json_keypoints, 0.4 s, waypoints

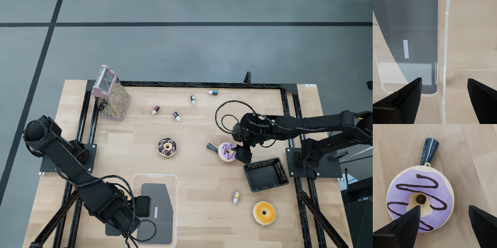R 58 -178 56, 5 51 -86, 96 -25 -9, 48. L -207 217 145, 0 -8 -100, 1 100 -8, 42. Camera -295 20 1034, 41 0 -91, 1 -100 0
{"right": {"points": [52.1, -239.3, 159.0, 25.6, -169.6, 59.1, 90.7, -186.7, 52.8]}, "left": {"points": [-207.8, 225.9, 264.9, -207.0, 247.8, 142.9, -207.9, 185.6, 147.6]}}

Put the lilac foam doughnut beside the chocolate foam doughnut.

{"right": {"points": [52.7, -225.1, 133.4, 26.9, -156.1, 33.1, 90.5, -172.7, 27.0]}, "left": {"points": [-207.8, 225.9, 264.9, -207.0, 248.1, 142.9, -207.9, 185.4, 147.7]}}
